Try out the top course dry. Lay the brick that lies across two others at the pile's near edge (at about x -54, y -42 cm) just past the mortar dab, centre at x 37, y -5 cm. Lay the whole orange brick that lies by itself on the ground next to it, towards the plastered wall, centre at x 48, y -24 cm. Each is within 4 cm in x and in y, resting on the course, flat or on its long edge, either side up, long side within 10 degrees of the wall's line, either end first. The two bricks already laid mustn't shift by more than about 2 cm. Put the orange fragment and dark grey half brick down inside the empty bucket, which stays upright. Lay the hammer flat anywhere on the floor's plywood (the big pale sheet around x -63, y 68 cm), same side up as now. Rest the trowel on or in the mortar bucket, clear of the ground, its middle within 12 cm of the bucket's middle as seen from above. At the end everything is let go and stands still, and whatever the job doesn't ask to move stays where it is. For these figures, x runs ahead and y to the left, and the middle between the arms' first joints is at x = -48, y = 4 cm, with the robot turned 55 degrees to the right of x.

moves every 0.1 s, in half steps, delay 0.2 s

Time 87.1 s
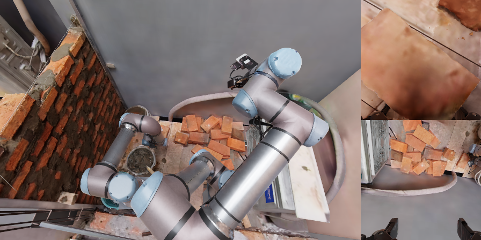C560 R565644374500587550400501499087 L439903424516598507537500407088

L514504503499496502500
L514504503500496500500
L513504500
L511504499500496500500
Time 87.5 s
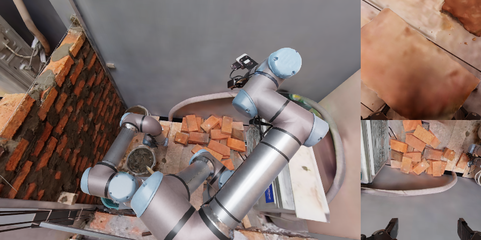C560 R565644374500587550400501499087 L441903426516598507540500408088

L511502499
L510502501
L510502501500496500500
L510502501
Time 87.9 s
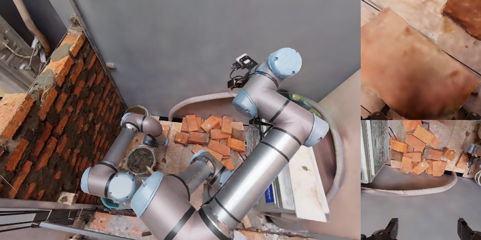C560 R565644374500587550400501499087 L442903426516598507541500409088

L508504501
L508504501
L508504501500498500500
L508504501500496500500
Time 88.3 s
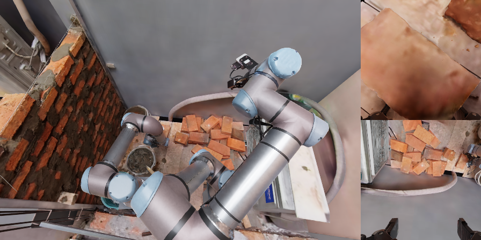C560 R565644374500587550400501499087 L443903426516598508542500409088

L509502499
L507502498
L507502498
L505502498
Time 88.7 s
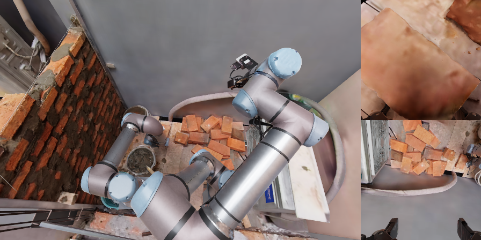C560 R565644374500587550400501499087 L444903427516598508544500410088

L503502497
L503502497
L503502497
L503502497
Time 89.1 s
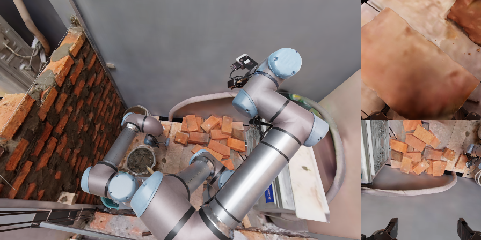C560 R565644374500587550400501499087 L444903427516598508544500410088

L503502497
L503502497
L501502496
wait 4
L505502493
L510500489
L512492489496500501500
L511482491493500502500
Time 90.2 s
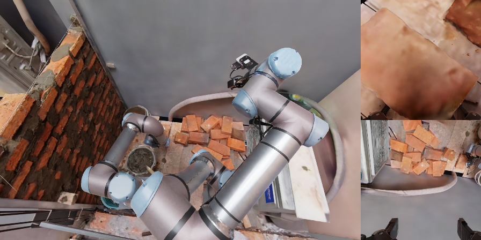C560 R565644374500587550400501499087 L445903426516598508544500410088

L510472497491500501500
L510464501489500502500
L511460504489500501500
L513460505489500501500
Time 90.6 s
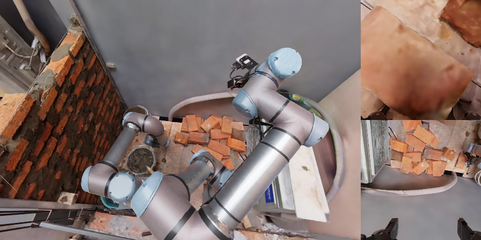C560 R565644374500587550400501499087 L445902424515599505544498410088

L513460505489500501500
L516460503489500501500
L516460503489500501500
L516460501489500502500
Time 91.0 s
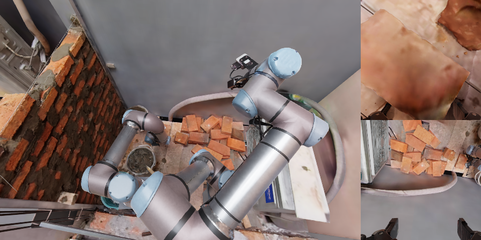C560 R565644374500587550400501499087 L446898424514599500544493411088

L519460500489500502500
L520460498489500502500
L520462498489500501500
L520462496487500500500
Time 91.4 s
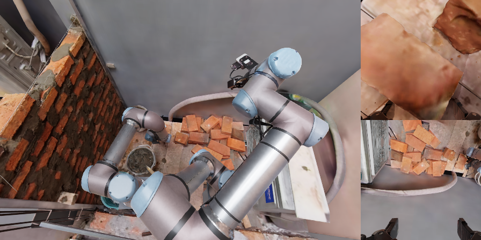C560 R565644374500587550400501499087 L447894423513599495545490411088

L520464496487500500500
L521464495487500500500
L523464495487500502500
L523466493489500502500
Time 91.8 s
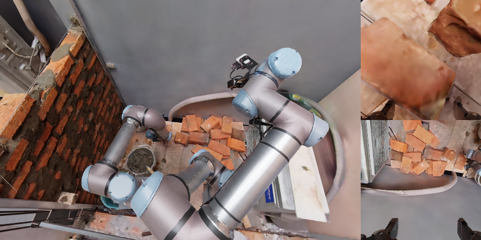C560 R565644374500587550400501499087 L449890423512599490545486412088

L525466494489500502500
L525468494489502501500
L526468492489502501500
L528470493487500500500
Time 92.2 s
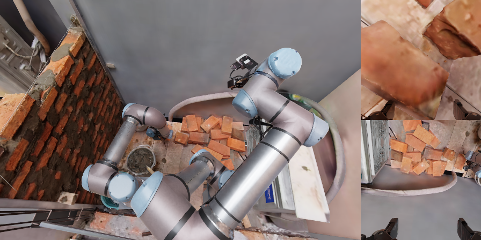C560 R565644374500587550400501499087 L451887421511598485545482413088

L528470493487500502500
L529472491487500502500
L530472491487500502500
L530474491489500502500
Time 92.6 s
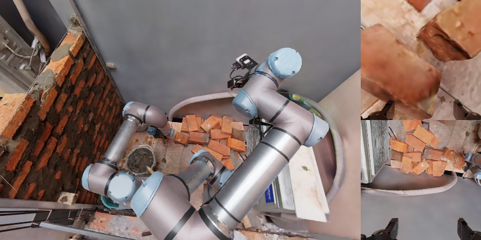C560 R565644374500587550400501499087 L454883420511597480545478413088

L530474491489500501500
L530476491489500501500
L533476490487500500500
L531478490487500502500
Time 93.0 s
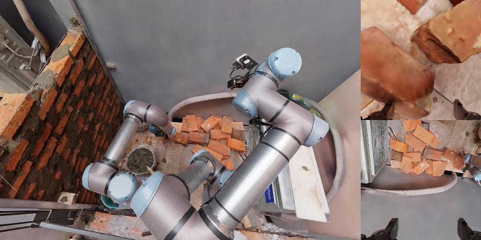C560 R565644374500587550400501499087 L457881419510596475545474415088

L533478490487500502500
L532478492489500502500
L534480493491500501500
L534482495
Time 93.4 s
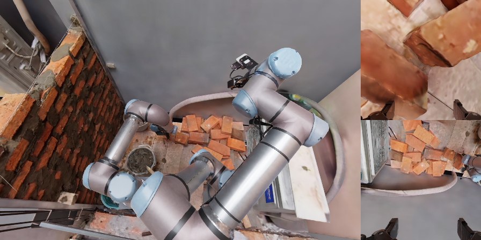C560 R565644374500587550400501499087 L461878417509595470545469416088

L535484497
L536486500
L536486500
L536488500
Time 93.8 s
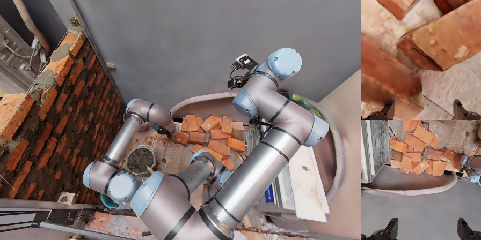C560 R565644374500587550400501499087 L465877416509594467545467417088

L536490500
L535492502
L537492502
L537494502
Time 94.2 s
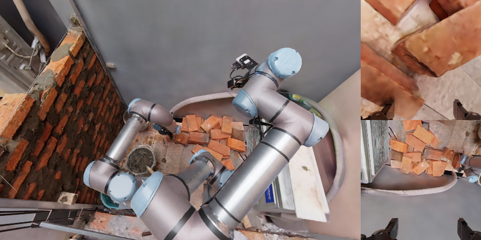C560 R565644374500587550400501499087 L469876415509594467545466417088

L528482503
L519470507
L510460508
L502452507
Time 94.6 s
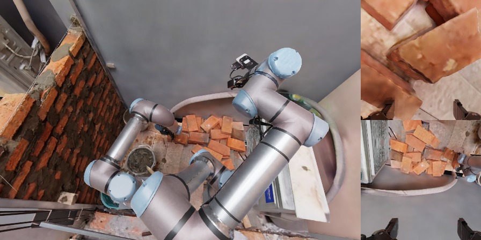C560 R565644374500587550400501499087 L473875414509594467545466417088

L499448508
L497446508
L497448508
L497460508
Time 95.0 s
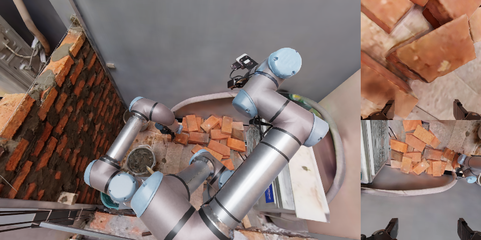C560 R565644374500587550400501499087 L473870414509594467545466417088

L497472508
L497482508
L497490508
L498494506
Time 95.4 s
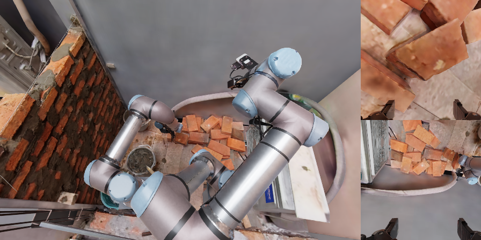C560 R565644374500587550400501499087 L473866414509594467545466417088

L499496504
hold
hold
hold
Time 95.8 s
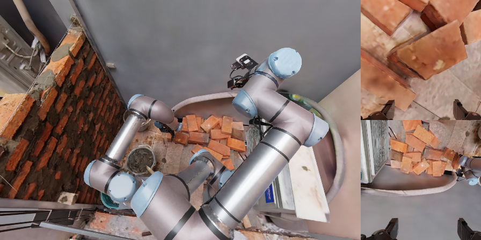C560 R565644374500587550400501499087 L473865415509594467545467417088

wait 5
L500504500502504501500
L499508502506512500500
L497514503513528498500
L496520505522544497500
L496524505528562497500
L495526509537576498500
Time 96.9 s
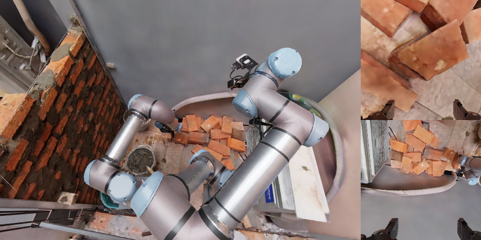C560 R565644374500587550400501499087 L473866416507595470539470413088

L494524511540588501500
L495518515544596502500
L494512517544600507500
L496504518543600511500
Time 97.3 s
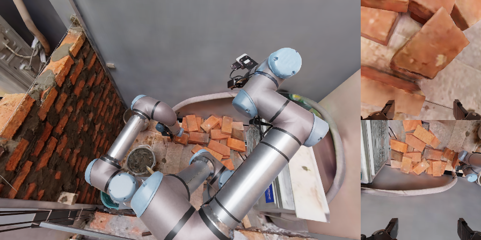C560 R565644374500587550400501499087 L472869417501599484509484402088

L496496518542596512500
L497488516539590516500
L495484513535578516500
L497482509529564514500
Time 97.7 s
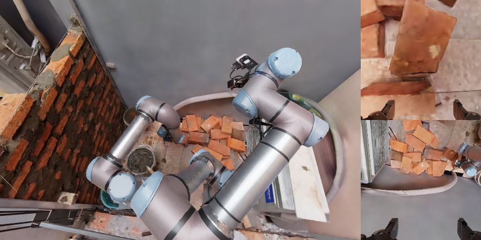C560 R565644374500587550400501499087 L472870420494600504469502405088

L497486508519548511500
L499490504512530508500
L499494502507518505500
L498496499503510503500
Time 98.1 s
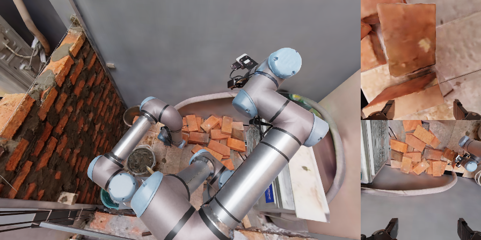C560 R565644374500587550400501499087 L471868421491598517445509417088

hold
hold
L500500500
L502504505503508499500
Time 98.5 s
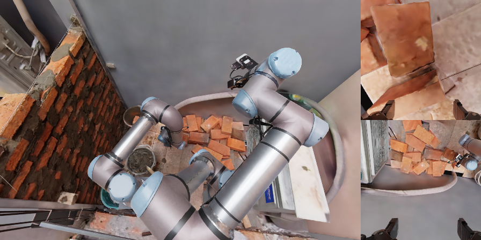C560 R565644374500587550400501499087 L471867421491598519442510419088

L504508512506516500500
L506512519511528499500
L505516527516540501500
L508518532522552503500
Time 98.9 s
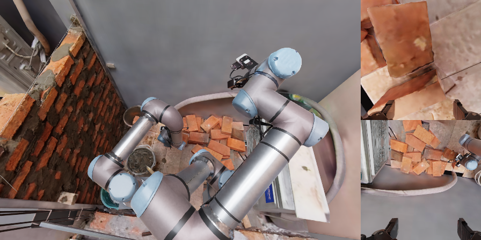C560 R565644374500587550400501499087 L471868421491598520439511421088

L507518536526560505500
L506518538531568509500
L503516539534572512500
L502514537537576515500
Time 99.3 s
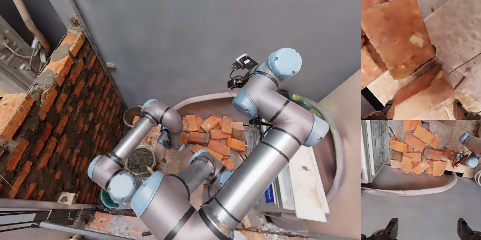C560 R565644374500587550400501499087 L472870425496595531422516439088

L499510534538576518500
L496506530541576523500
L492502525540572524500
L489500519541568527500
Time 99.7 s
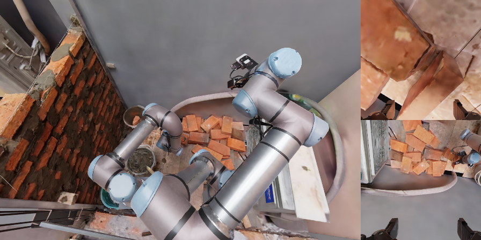C560 R565644374500587550400501499087 L473871429502590544408518466088

L487496514540560526500
L486494510536554525500
L485494506532544524500
L486494504525536519500
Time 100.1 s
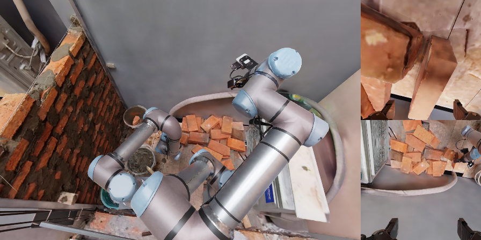C560 R565644374500587550400501499087 L472872432507582557401511497088

L489494502518526515500
L493496502512516508500
L495498502507508505500
hold
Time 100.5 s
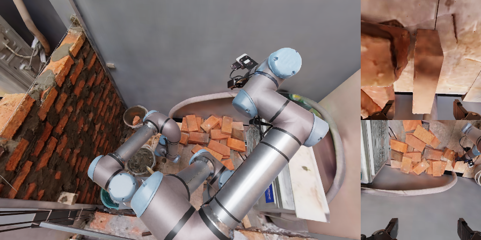C560 R565644374500587550400501499087 L470871432510576564401502514088

hold
hold
hold
hold
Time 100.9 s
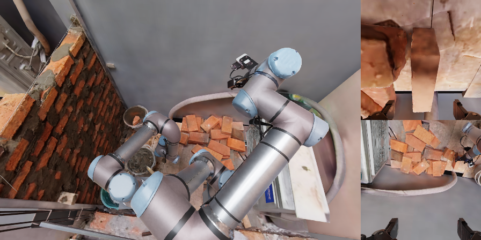C560 R565644374500587550400501499087 L470871432511575566401500517088

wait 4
L502512501500500500480
L501524504500502500480
L502534507500502500480
L502542507
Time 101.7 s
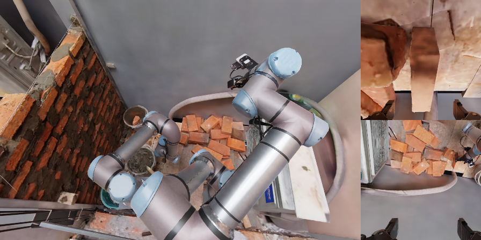C560 R565644374500587550400501499087 L470871433511574566401500516088

L500536506500502500489
L502536507
L501538509
L502542511
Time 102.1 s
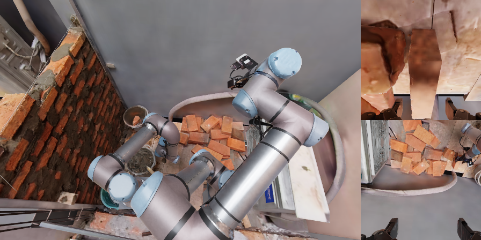C560 R565644374500587550400501499087 L470875433511574566401500517068

L502544513
L502544513
L502544513
L502540513
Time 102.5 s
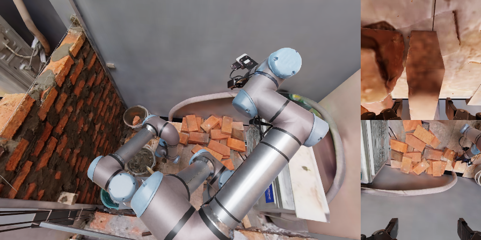C560 R565644374500587550400501499087 L470880435512574566401500517068

L501530509499500502460
L502520507499500502460
L501510503499500502460
L499506502
